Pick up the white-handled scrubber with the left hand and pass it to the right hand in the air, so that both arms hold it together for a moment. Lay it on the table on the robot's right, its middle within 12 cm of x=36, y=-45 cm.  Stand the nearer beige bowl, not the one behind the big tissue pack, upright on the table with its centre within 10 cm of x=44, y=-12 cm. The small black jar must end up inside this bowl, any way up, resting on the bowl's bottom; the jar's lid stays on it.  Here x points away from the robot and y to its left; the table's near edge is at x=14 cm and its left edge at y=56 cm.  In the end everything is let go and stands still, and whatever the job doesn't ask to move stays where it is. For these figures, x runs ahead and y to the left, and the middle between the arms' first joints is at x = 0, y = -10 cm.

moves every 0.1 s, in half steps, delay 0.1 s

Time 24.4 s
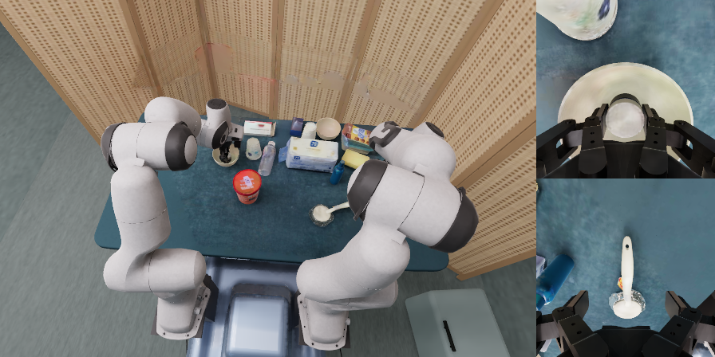C559 R598747385467594489531500405085e565619309 L456777440500600500494500400037e432640354

L500498500500500500510
hold
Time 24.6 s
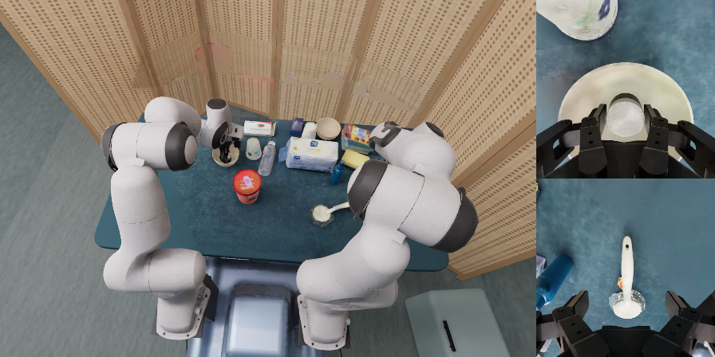C559 R598747385467594489531500405085e565619309 L456777440500600500494500400045e432640354

L500474498
L500450498
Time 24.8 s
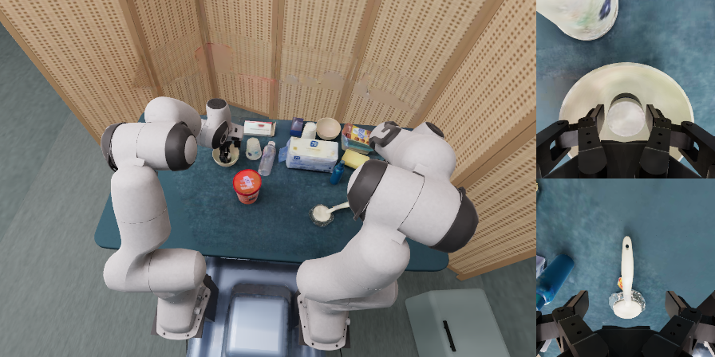C559 R598747385467594489531500405085e565619309 L456776441500600500494500400047e432639353

L501422490508500499500
L500414482516500499500
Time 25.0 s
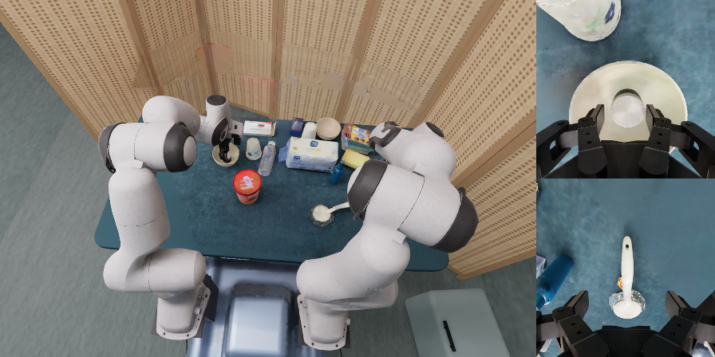C559 R598747385467594489531500405085e565619309 L456770441500600501494501400047e432636350

L498448456518500498500
L497482440516500499500
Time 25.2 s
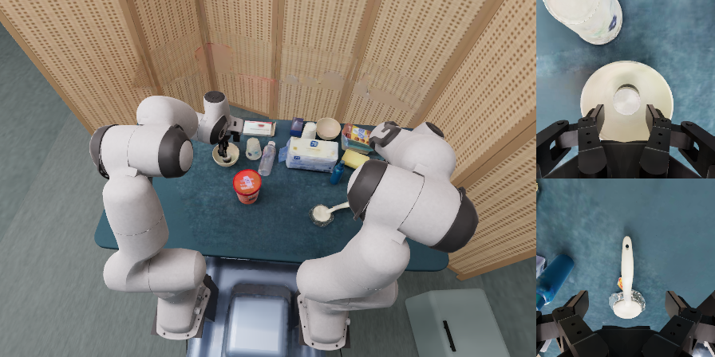C559 R598747385467594489531500405085e565619309 L456762439500600507494507400047e432631343

L499510440514500497500
L498510450514500499500
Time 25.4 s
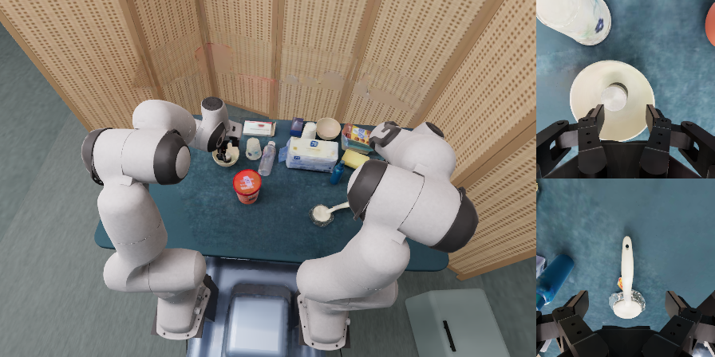C559 R598747385467594489531500405085e565619309 L456761433500599512494512401047e432627338

L495510464510500499500
L498516472508500499500
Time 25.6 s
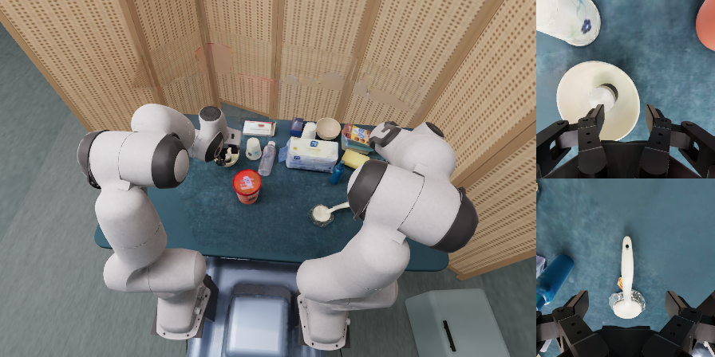C559 R598747385467594489531500405085e565619309 L456762428501599516494516402047e432626335

L499524486506500499500
L498524496506500499500
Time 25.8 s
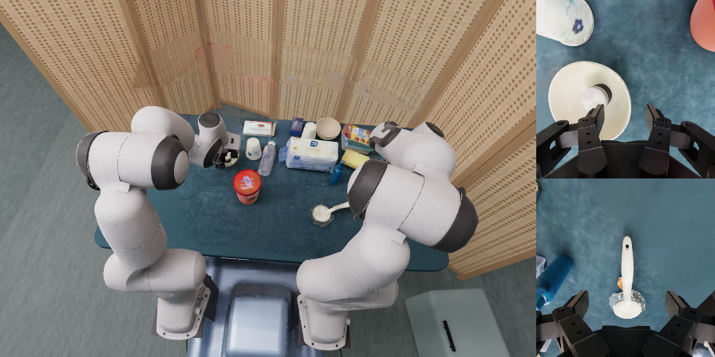C559 R598747385467594489531500405085e565619309 L455764426501598519494519402047e433625335

L500522504
L500518504
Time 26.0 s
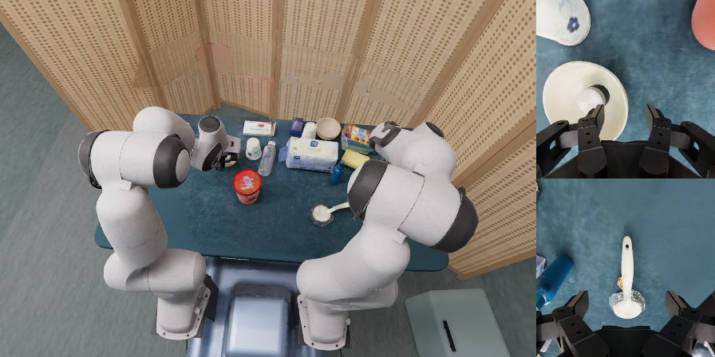C559 R598747385467594489531500405085e565619309 L455766426501598520494520402047e433626336

L500514504
L500512504
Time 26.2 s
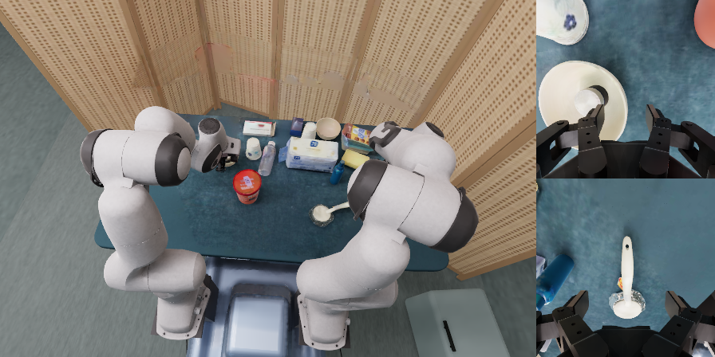C559 R598747385467594489531500405085e565619309 L455768426501598520494520402047e433627337

L500514502
L500514502
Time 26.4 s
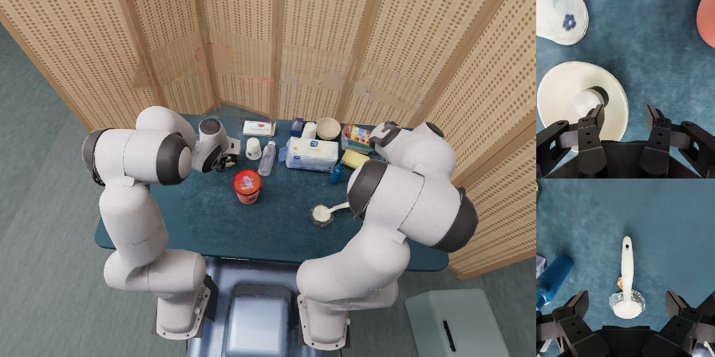C559 R598747385467594489531500405085e565619309 L455769426501598520494520402047e433628338

L500512504
L500512504
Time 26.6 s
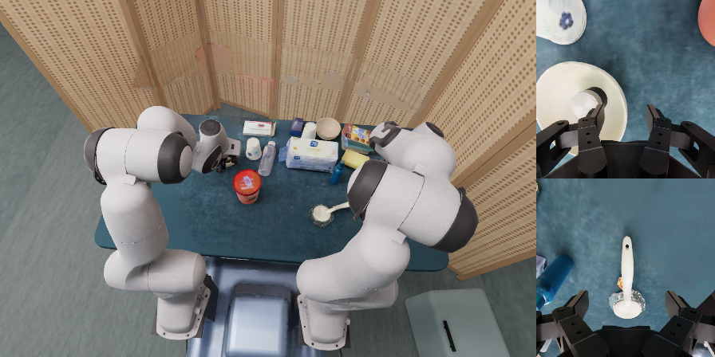C559 R598747385467594489531500405085e565619309 L455770426501598520494520402047e433628339

L500510504500500500460
L500506502500500500460
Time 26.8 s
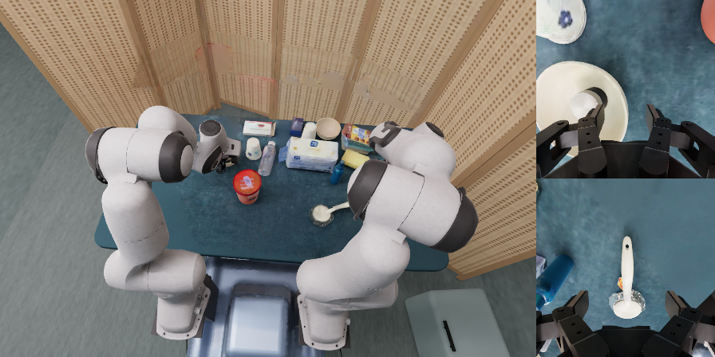C559 R598747385467594489531500405085e565619309 L455772427501598520494520402046e433629340

L500500502500500500460
L498500500500500500464
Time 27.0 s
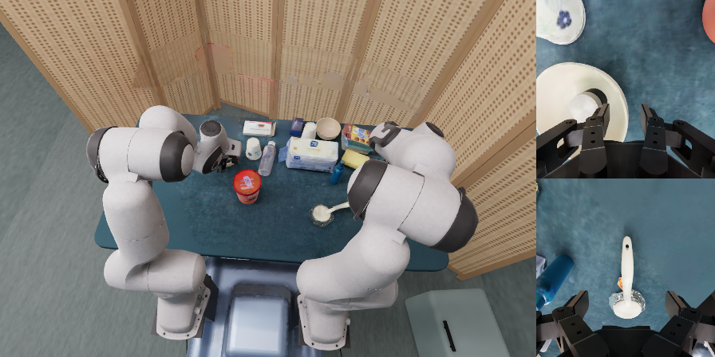C559 R598747385467594489531500405085e565619309 L455772427501598520494520402032e434629341

L500500498500500500473
L500500498500500500481
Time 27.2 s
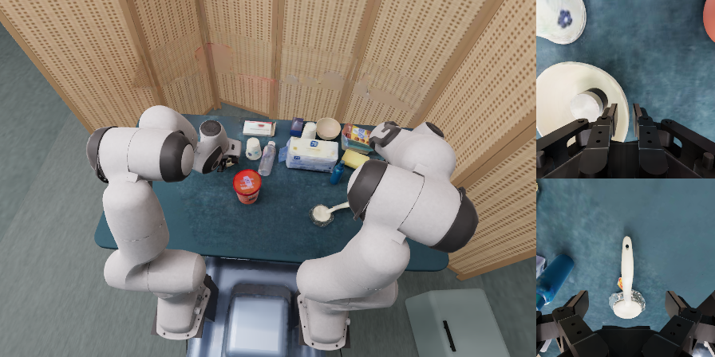C559 R598747385467594489531500405085e565619309 L455772427501598520494520402014e434629341

L500500498500500500490
hold
